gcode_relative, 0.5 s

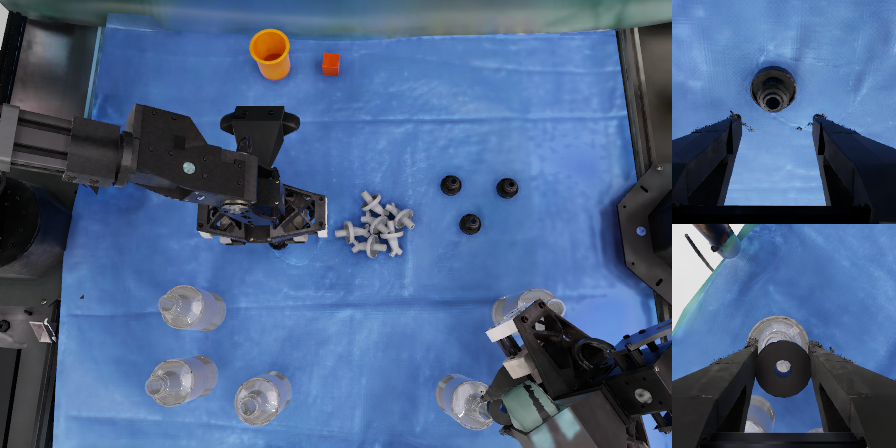R -206 -133 202, -29 47 -84, 85 52 -1, 26. L 0 112 56, 0 0 -100, 1 -100 0, 37. Camera -142 5 680, 24 4 -97, 1 -100 -4

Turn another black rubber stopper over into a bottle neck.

T1 G91 G1 X-0.4 Y0.1 Z-0.9 A0.0 B0.0 C0.0 S0.0
T2 G91 G1 X-0.2 Y1.1 Z-1.9 A0.4 B0.0 C0.0 S37.8
